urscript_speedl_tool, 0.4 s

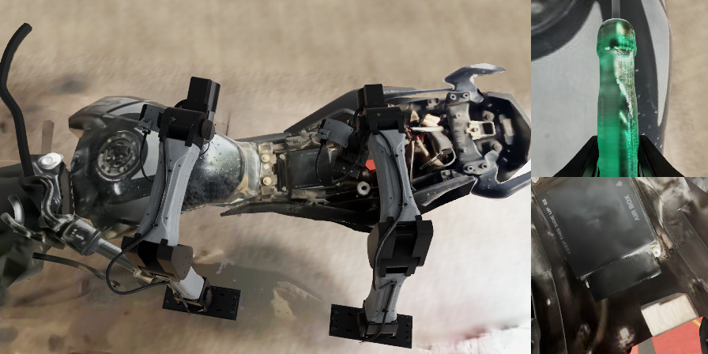R 135 923 371, -25 96 12, 36 -2 93, 98. L -281 800 391, -54 76 37, 28 -26 93, 25. Camera 1821, -8 95 32, 100 8 0

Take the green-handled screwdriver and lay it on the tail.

speedl(in_tool([0.017, -0.020, -0.052, 0.08, 0.25, 0.43]), a=5) # right
rq_move(0) # right
speedl(in_tool([-0.087, -0.009, -0.084, -0.32, -0.36, 0.20]), a=5) # left
rq_move(255) # left
